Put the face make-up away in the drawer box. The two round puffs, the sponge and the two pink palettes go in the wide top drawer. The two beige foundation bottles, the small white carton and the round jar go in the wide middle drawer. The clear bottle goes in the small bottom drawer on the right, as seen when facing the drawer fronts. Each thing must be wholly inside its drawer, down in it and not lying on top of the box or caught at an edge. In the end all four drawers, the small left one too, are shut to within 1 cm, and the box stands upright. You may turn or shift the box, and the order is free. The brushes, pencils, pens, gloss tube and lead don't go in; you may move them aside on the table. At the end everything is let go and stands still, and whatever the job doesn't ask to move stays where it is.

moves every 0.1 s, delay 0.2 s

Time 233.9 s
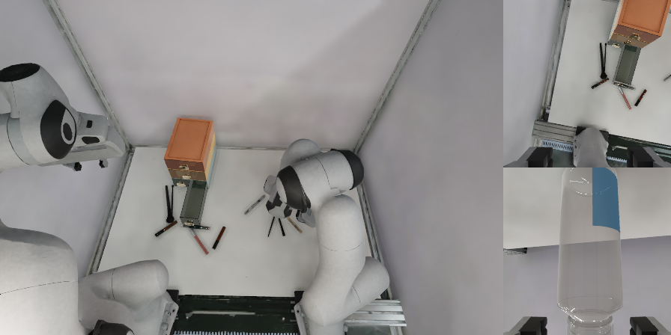C556 R590767382593518467533500594053e547650347 L402653355500600500598500518051e432639248

R500500500499500500491
R500500500499500500491
R500500500499500500491
R500500500499500500495
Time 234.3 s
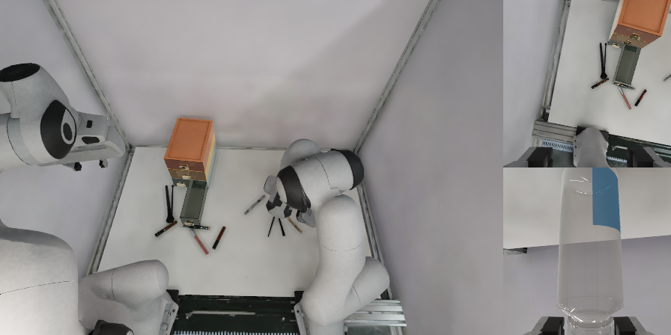C556 R590767382593518467533500594033e547650347 L402653355500600500598500518051e432639248

R500500500499500500491
R500500500499500500495
R500500500499500500495
R500494500499500500495
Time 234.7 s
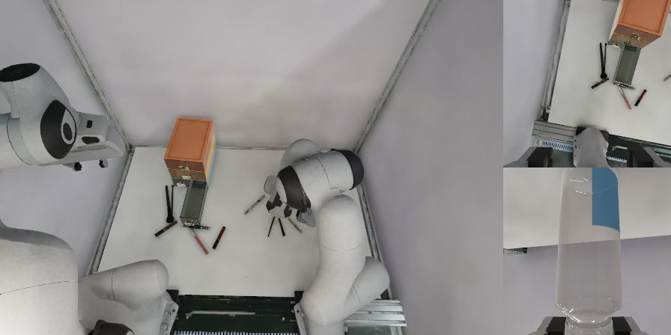C556 R590767382593518467533500594027e547650347 L402653355500600500598500518051e432639248

R500487501499500500506
R493472502498498502500
R486459503497497505500
R463456505494493512500
R443459507491488519500
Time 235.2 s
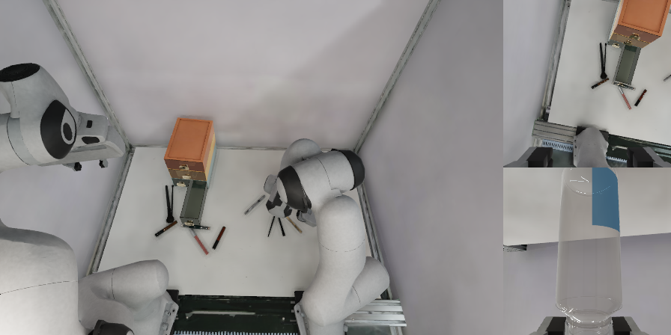C556 R590765383593517468533501595027e547648346 L402653355500600500598500518051e432639248

R424466507488485525500
R413471505485483529500
R410476506484483531500
R410479508483483532500
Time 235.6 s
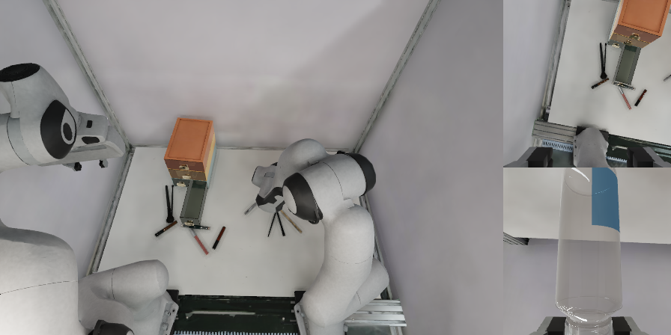C556 R574755387593530477519516597027e549640336 L402653355500600500598500518051e432639248

R411480511483483533500
R411481514482483533500
R410481516483482532500
R409481517484481531500
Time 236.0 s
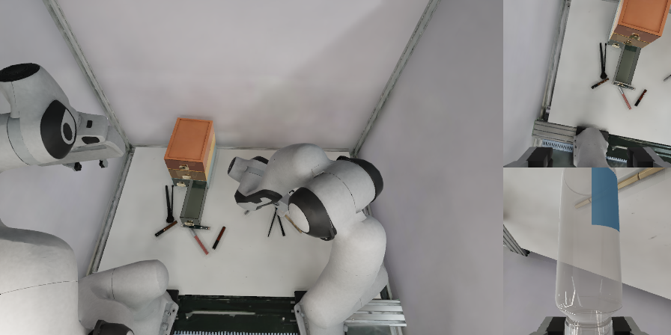C556 R543748389581558488488536592027e550634326 L402653355500600500598500518051e432639248

R408482518486478529500
R407482518487476528500
R406482518490474527500
R405483518491472527500
